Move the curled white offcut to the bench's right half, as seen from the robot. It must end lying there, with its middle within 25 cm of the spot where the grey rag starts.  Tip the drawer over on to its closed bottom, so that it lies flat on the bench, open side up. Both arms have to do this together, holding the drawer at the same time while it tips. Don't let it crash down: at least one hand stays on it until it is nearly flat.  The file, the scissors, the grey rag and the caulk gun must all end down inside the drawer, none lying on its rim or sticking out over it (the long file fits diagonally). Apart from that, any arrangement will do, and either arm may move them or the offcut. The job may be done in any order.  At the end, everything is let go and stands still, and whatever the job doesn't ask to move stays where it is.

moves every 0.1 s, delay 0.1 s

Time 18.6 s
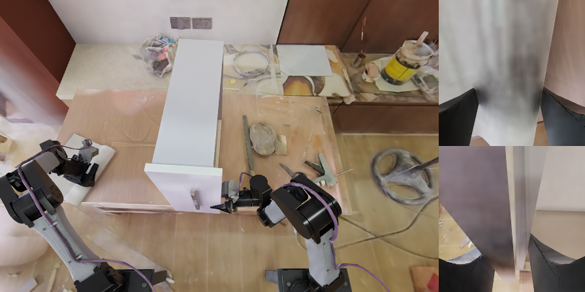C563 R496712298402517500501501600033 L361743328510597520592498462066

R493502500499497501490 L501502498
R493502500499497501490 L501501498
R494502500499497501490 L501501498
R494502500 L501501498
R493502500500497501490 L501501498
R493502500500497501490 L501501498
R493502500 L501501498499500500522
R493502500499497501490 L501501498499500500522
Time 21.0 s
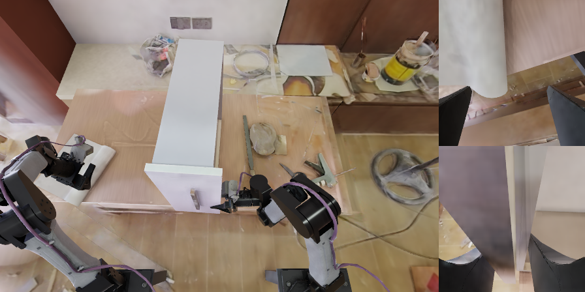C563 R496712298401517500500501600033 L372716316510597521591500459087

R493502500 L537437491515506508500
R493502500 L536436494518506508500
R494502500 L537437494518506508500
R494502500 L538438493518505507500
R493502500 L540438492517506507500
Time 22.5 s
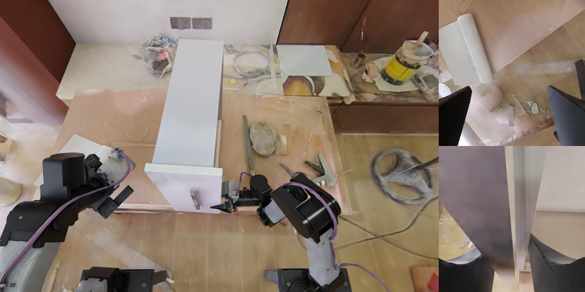C563 R496712298401517500500501600033 L428656295509581558569537438087

R493502500 L532464487509502498500
R494502500 L521470491508500498500
R494502500 L521469492509499497500
R493502500 L527467491510500497500
R493502500 L534464491510501496500
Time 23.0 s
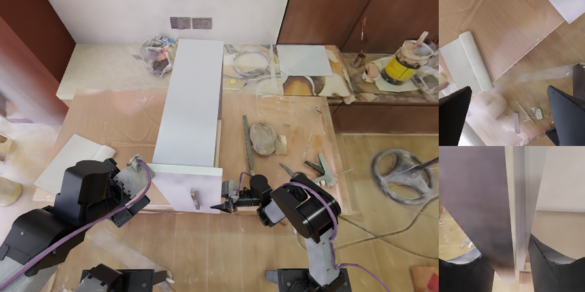C563 R496712298401517500500501600033 L442649290514578561564540434087

R494502500 L522471494509498497500
R493502500 L527467495511496496500
R493502500 L536460493513496495500
R493502500 L545451494516495493500
R494502500 L543449495517491492500
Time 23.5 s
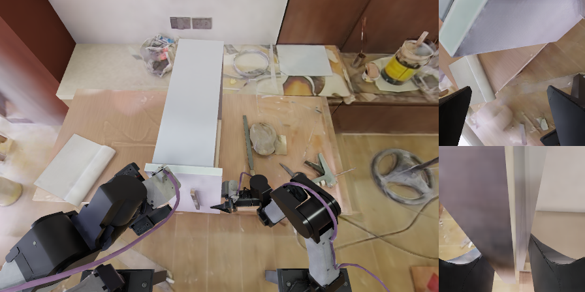C563 R496712298401517500500501600033 L460639287519572567559546434087

R494502500 L541449497519490492500
R493502500 L540448498520489491500
R493502500 L539447498520490490500
R494502500 L539446499521492490500
R493502500 L538448499521493491500
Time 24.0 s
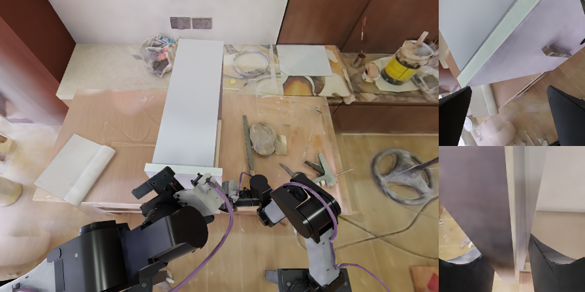C563 R496712298401517500500501600033 L482624285519557580564555446087

R493502500 L537450499520494492500
R493502500 L531460503519494497500
R494502500 L526468507519494501500
R493502500 L519485516518494508500
R493502500 L515497522517494514500
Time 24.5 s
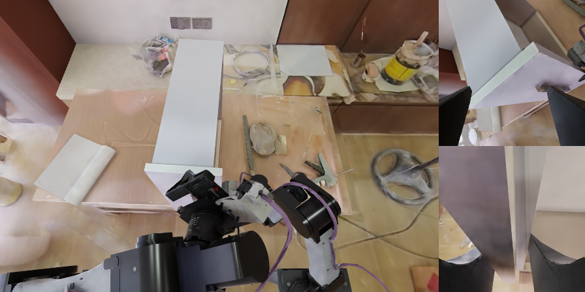C563 R496712298401517500500501600033 L499615287516539591566564461087

R494502500 L510505524514494517500
R493502500 L507509524512494518500
R493502500 L505506522510495515500
R494502500 L500501516508496511500
R494502500 L500493512508497507500
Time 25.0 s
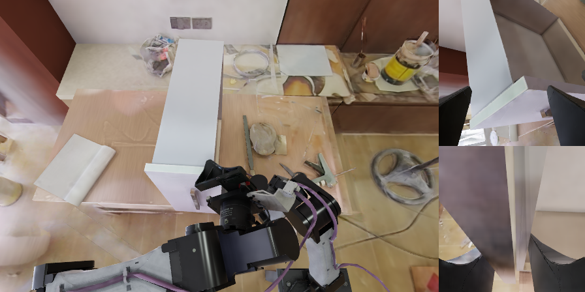C563 R496712298401517500500501600033 L506621295506529595556578472087

R493502500 L501489510508497504500
R493502500 L501488509508497504500
R493502500 L500490508507497504500
R494502500 L499492507505497504500
R493502500 L498489506505497503500
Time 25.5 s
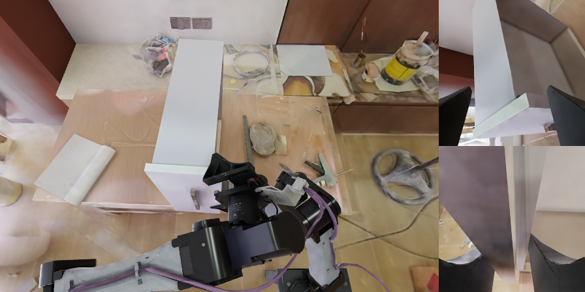C563 R496712298401517500500501600033 L509619298505522597556580479087

R494502500 L499486506506497501500
R494502500 L497486504505498500500
R493502500 L494490502503498503500
R493502500 L493493501502498503500
R494502500 L493492501502497501500
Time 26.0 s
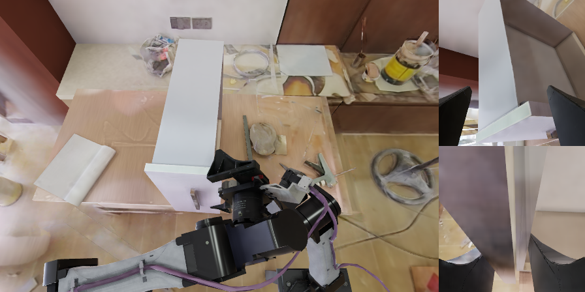C563 R496712298401517500500501600033 L510617300505519598555581481087

R494502500 L493493501502497501500
R493502500 L494493501
R493502500 L495493501
R493502500 L496494501
R493502500 L498495500
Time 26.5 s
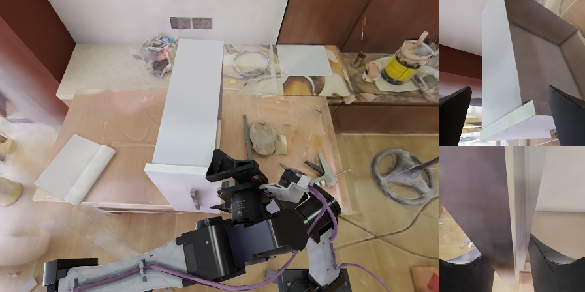C563 R496712298401517500500501600033 L509616300503518598554582484087

R494502500 L499495500
R494502500 L500496500
R493502500 L500497500
R493502500
R494502500
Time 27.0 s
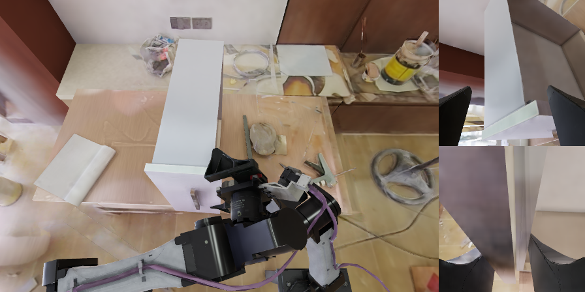C563 R496712298401517500500501600033 L509615300502517598555582484087

R494502500
R493502500 L500501504500499500468
R493502500 L500505509499498501468
R493502500 L499514520499496505482
R494502500 L500524529498494509500
R494502500 L502523523498495509500
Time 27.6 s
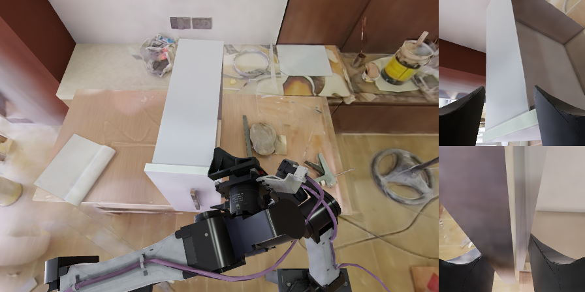C563 R496712298401517500500501600033 L506617306496517598554583487055

R493502500 L504526524498496512500
R493502500 L503525527499497514500
R493502500 L500523528499497514500
R493502500 L498529530498497520500
R494502500 L500534532497497524500
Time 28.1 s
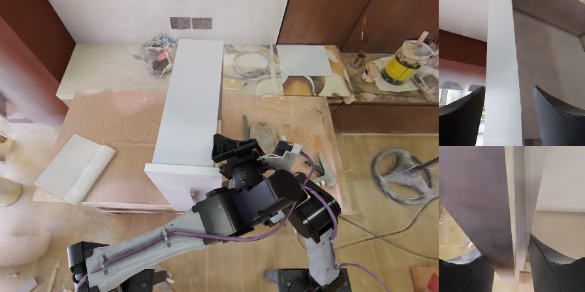C563 R496712298401517500500501600033 L506623317487516598545589492055

R494502500 L498534529498497527500
R493502500 L494531526498497528500
R494502500 L489524516498497529500
R494502500 L485518509498496528500
R493502500 L483515504498495527500
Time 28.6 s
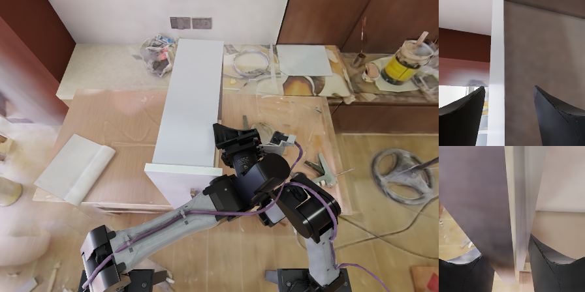C563 R496712298401517500500501600033 L503630328478510597524597495055

R494502500 L482511502498494525500
R494502500 L486508500498496520500
R493502500 L487501498499496517500
R493502500 L489496498500496514500
R494502500 L490492497500497511500
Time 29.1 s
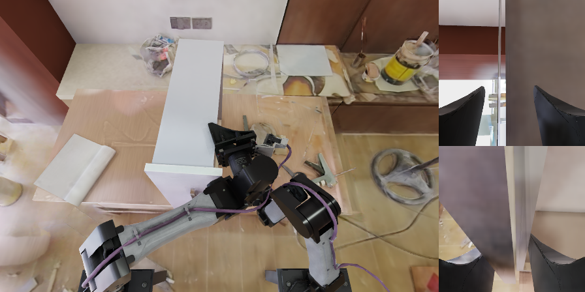C563 R496712298401517500500501600033 L499630329471503596507600499055

R494502500 L491491497500497510500
R493502500 L494495497500499508500
R493502500 L495499498499500507500
R493502500 L496504498497500507500
R493502500 L497504498498500504500
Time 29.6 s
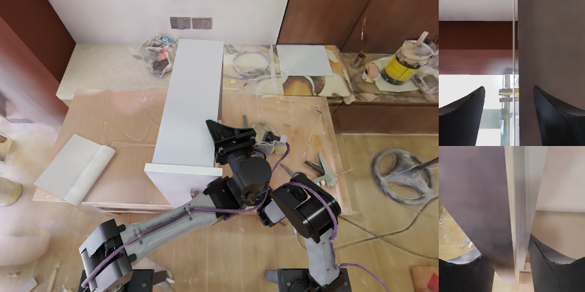C563 R496712298401517500500501600033 L498627328468500595500600500055

R494502500 L497503499
R494502500 L498502499
R493502500 L498502499
R493502500 L498500499
R494502500 L498498499
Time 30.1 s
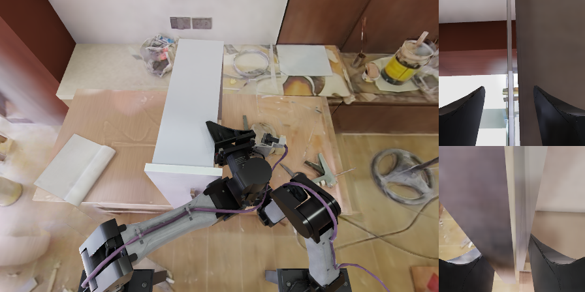C563 R496712298401517500500501600033 L497629328467501594497600498055

R494502500 L499497499
R494502500 L499496499
R493502500 L499496499
R493502500 L499497499
R494502500 L498497499
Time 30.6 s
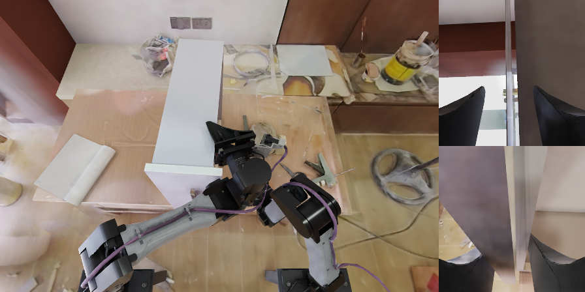C563 R496712298401517500500501600033 L497629328468501595497600498055

R494502500 L498498499
R494502500 L498498499
R494502500 L498498499
R494502500 L498498499501500499460
R494502500 L498498499500500499460
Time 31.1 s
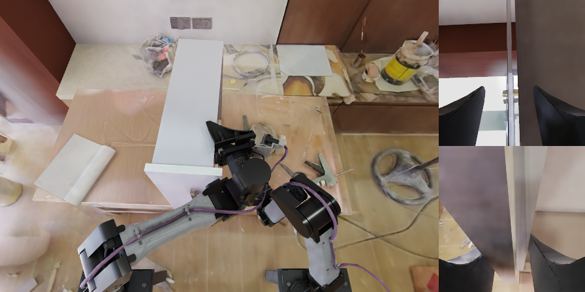C563 R496712298401517500500501600033 L497629328469501595499600499038

R494502500 L498499499500499500463
R494502499 L499495500501499500483
R494502499 L499493500501499500488
R495502499 L499493500500499502489
R494502499 L499493500500499502489
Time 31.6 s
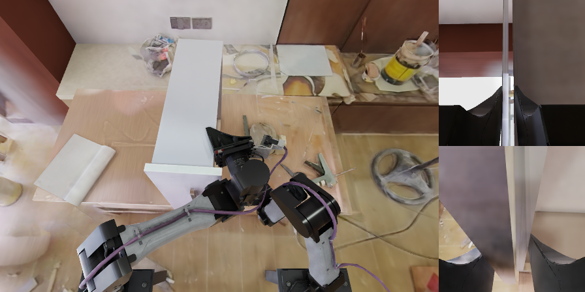C563 R496712298401517499499501600033 L497630328469501595500600499012

R494502499 L499493500
R494502499 L499493500
R495502499 L499494500
R494502499 L499494500
R494502499 L499494500
R494502499 L499494500
R495502499 L499494500
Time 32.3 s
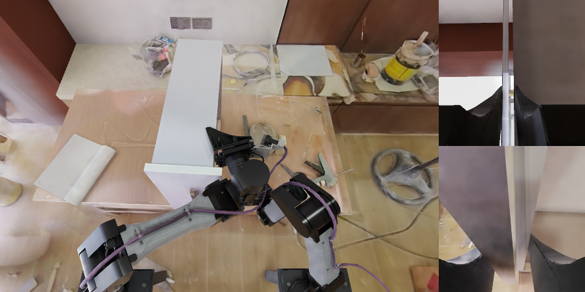C563 R496712298401517499499501600033 L497630328469501595500600499012

R495502499 L499494499
R495502499 L500494499
R495502499 L500494499
R495502499 L500494499
R496502498 L501494499
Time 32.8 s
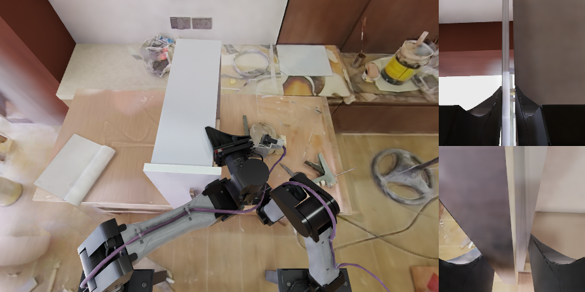C563 R495712298401516499499501600033 L496630328468501595498600498013

R497502498 L502494498
R497502497 L502494498
R497502497 L502494498
R498502497 L501494499
R498502497 L501494499
R497502497 L501495499
R497502497 L501495499
R498502497 L501495499
R495496498501499501490 L495490500501500498490
R492489499503498502490 L490486500501499497490
R487477500506498503490 L477479501502498494490
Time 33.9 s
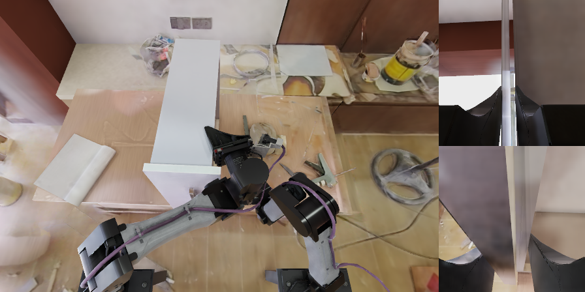C563 R495712298401516498499501600033 L496630329467501594496600497013

R481466502508497504490 L464472501504497490490
R480462503509497504490 L462470500505497489490
R477457505510497503490 L452468501505497486490
R477453505510497503490 L446468501505499484490
R478451504511497503490 L446468499506500482490
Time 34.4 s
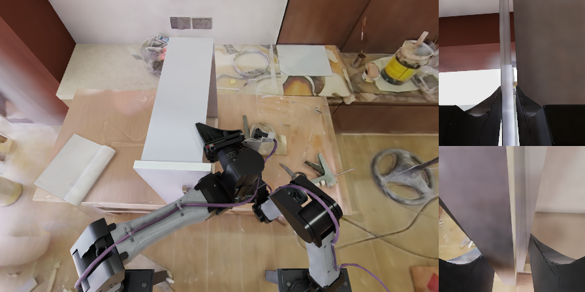C563 R491709300402521500500502600033 L487628331463504593498600495014

R480454504510497502490 L444472498506499481490
R482456504510497500490 L441475498506499480490
R485459504510496500490 L447477497506498481490
R486461505509497500490 L446481498506498481490
R488463506508498499490 L445484498505497481490
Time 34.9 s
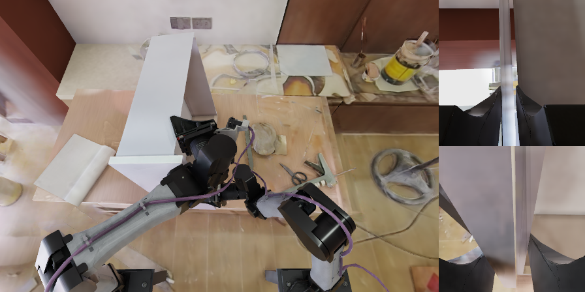C563 R486705301405530501502503600032 L472625334464510593510599493015

R490466505508498500490 L451486497506497482490
R491466506507499499490 L449489498506495481490
R492469506506499496490 L447493499506495481490
R494470505506499498490 L455493498506495483490
R495472506506501498490 L454497500506494483490
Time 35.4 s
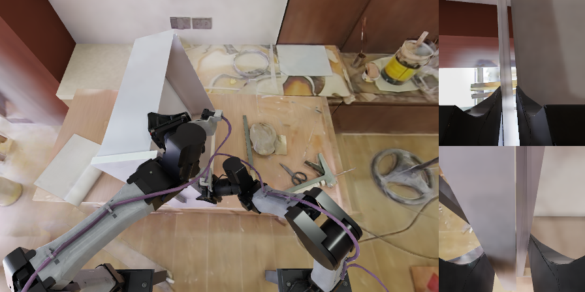C563 R482701303408540501502503600032 L457625335466518592525596491015

R498474507505501496490 L453502501505494482490
R499476505505501497490 L460501500505494484490
R500476506504502496490 L459506502505494484490
R502479507503502494490 L458511504504494483490
R504480509503503492490 L454518506503495481490
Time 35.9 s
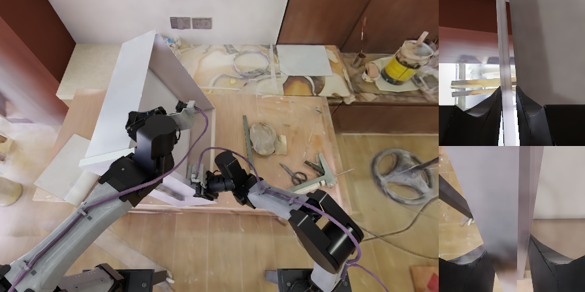C563 R481698305413549501502502600032 L445626337467524591538592490015

R506482509502504491490 L455523508502495480490
R508485511502505491490 L459530509502495480490
R510488512501506490490 L463534510501496480490
R511491513501505490490 L467540511500496480490
R512494515500505490490 L470545511499496480490
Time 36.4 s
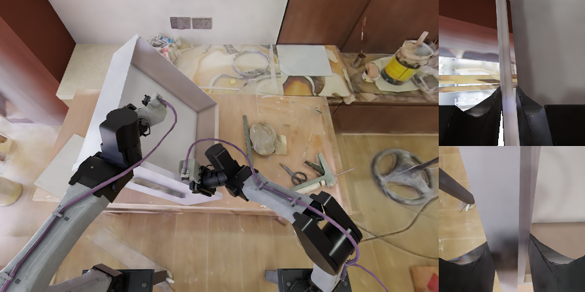C563 R481695307421561502503501600032 L429634340470532590556582489015

R513497515500505489490 L474550511499496480490
R515500515500505489490 L478554511498497479490
R518503516500505488490 L483560511498498478490
R520505516500505487490 L488565512497499477490
R520506515501505490490 L496556509497499481490
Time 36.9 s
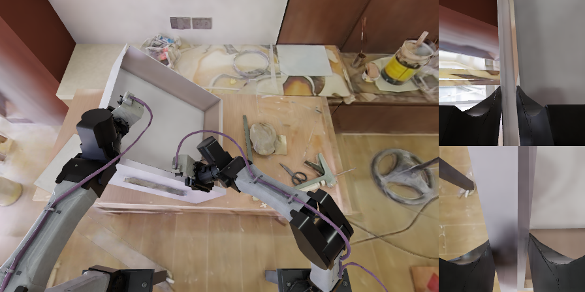C563 R480694309428570500502503600032 L417645343473538588570571491015

R522508515501506489490 L499561509496500480490
R524511516500506488490 L499566511496499479490
R524510516500506488490 L502563510495500481490
R525513516500506488490 L504569509494500480490
R527515516500506487490 L505573507494500478490
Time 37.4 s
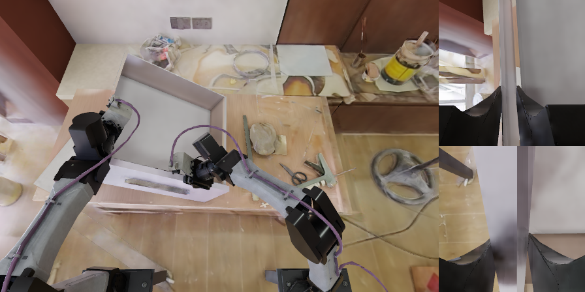C563 R481695311434575499502503600032 L412656345476542587578562492016

R526515515500505488490 L508567505495500480490
R527516515500505487490 L510571504494501478490
R528518515500505486490 L512572504495501477490
R526517515500505488490 L515565503496502478490
R527518515500505487490 L517566502496502477490
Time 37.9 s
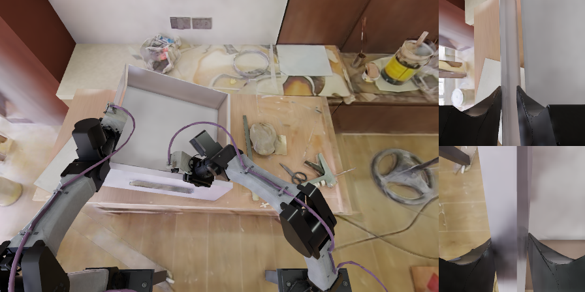C563 R483697313442581498503504600032 L407672347479549585586551492016

R528519515500505487490 L518565501496502476490
R526517515500505488490 L519557501498502476490
R524518514500505487490 L517556501500501474490
R523518514500504486490 L515554502502500472490
R520513513500504487490 L509569494496499470500
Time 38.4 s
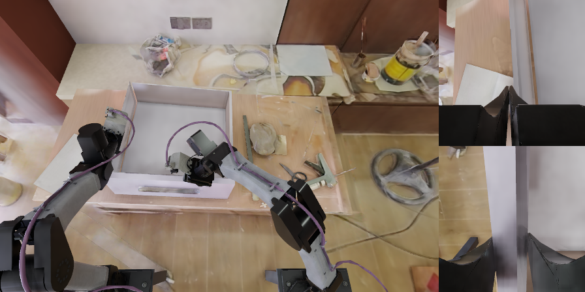C563 R485705314453588496501505600032 L408673356487536592589544495000

R517499512502505491490 L508597476482498472500
R517499512503507493490 L510604470477497474500
R500500500500500500490 L500500500500500500500
L500500500500500500500
R503500501 L501510496498499497500
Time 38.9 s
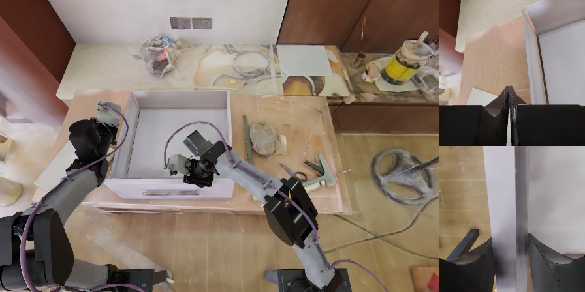C563 R486705314455589494500506600032 L405661362489523597587550498000

R503500501 L504554488488499489500
R503500501 L506587487481499484500
R503500501 L507592487480499483500
R504500501 L507592487480498482500
R503500501 L507592487480498481500
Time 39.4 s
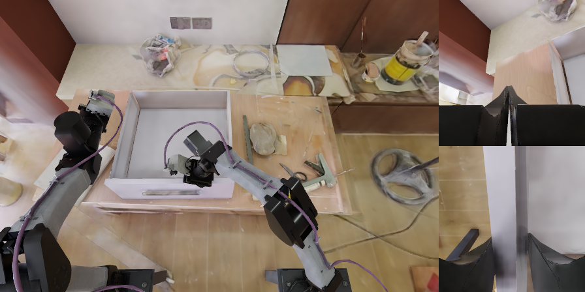C563 R486705314455589494500506600032 L404651362488515598583556502000

R503500501 L507591487480498481500
R503500501 L507582487482498482500
R503500502 L507562487487498484500
R502500501 L507539489492498487500
L505520493496498490500
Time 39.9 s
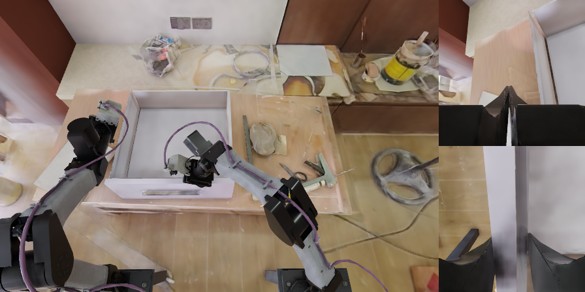C563 R486705314455589494500506600032 L406671359489531594588547494000

L504510497499498492500
L502507498499499494500
L501505499499499496500
L501502500
hold
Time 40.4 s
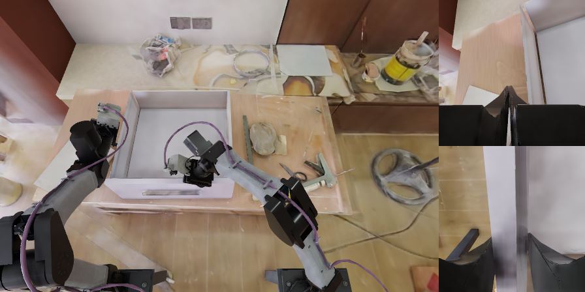C563 R486705314455589494500506600032 L407674359490533594591540495000

hold
hold
R501500500500500500539 L493502497500499501540
R501500500500500500539 L486503495499497501540
R499497502501500500532 L473507491498495500540
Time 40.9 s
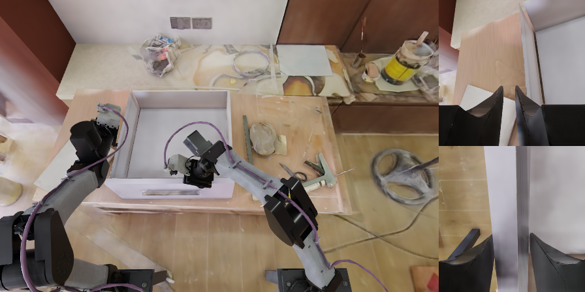C563 R486705314455589493501508600069 L406675358490534593592540496039

R498494506504499501500 L463508488497494500540
R498493507504498501500 L466508488497495500540
R496487509505498502500 L469511486496497499522
R494480511507498503500 L470514485495499498506
R494476511507498503500 L466518483493500498500
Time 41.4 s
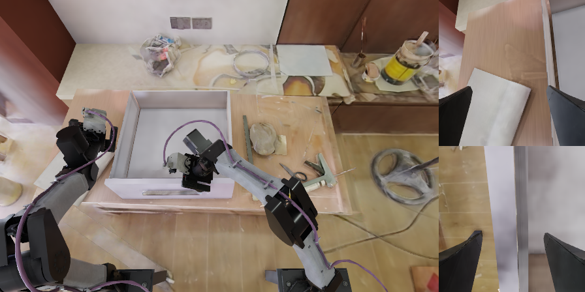C563 R484702315453588495502507600070 L392680352483540590593537501086

R497481508506498502500 L477512489495501499500
R504476503505498501500 L481515490494504498500
R511472496504499500500 L480518488493506497500
R514464494504499500500 L474520486493506497500
R520460489504501501500 L472517488494507498500
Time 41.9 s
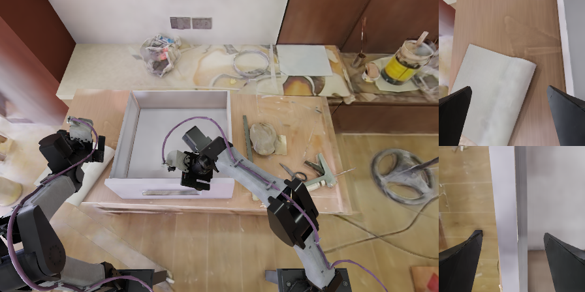C563 R485696314453588495502507600070 L381691344486552584596529498086

R528464484503503500500 L474514491495509498500
R534470479501505498500 L473511494495509498500
R527482487501503497500 L480499501499508500500
R527485493502507498500 L480500501500509501500
R531487495503511498500 L477504498498510500500
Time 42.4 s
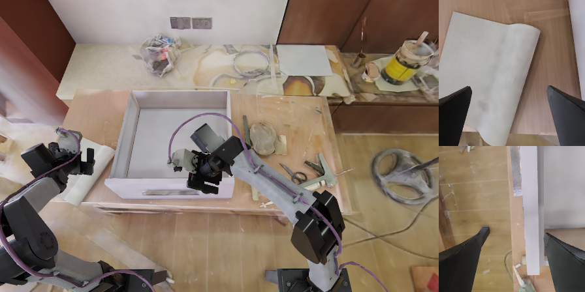C563 R493684307452588496507508599070 L373701337495563578597520490086

R533486496503513498500 L474508496497510500500
R535484502505516499500 L472510495497510500500
R537488505505517499500 L471509496497510500500
R537495505504516498500 L471507497498509501500
R541500509504517497500 L470509495498510502500
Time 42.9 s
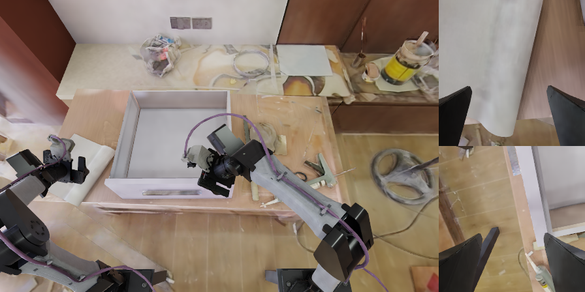C563 R504679306451587506527508596070 L364711329506573569598510481086

R544503512504519497500 L470511493497511501500
R540504512503516497500 L473508496499510502500
R542505514504517497500 L477507496499510502500
R543507516505517497500 L482506494499511501500
R542507515504515497500 L483504496499510502500
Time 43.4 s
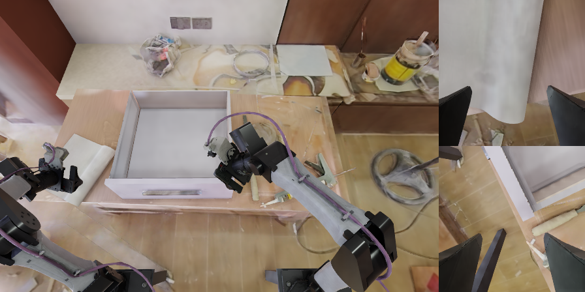C563 R517680312453586518548508587070 L358719322516579559596500473086

R543506517505516497500 L487503496500509502500
R544507518505516498500 L492500496500509502500
R542507515505515497500 L494498498501509502500
R543510514504515497500 L493496500502507502500
R543514514504516497500 L494495502502506502500
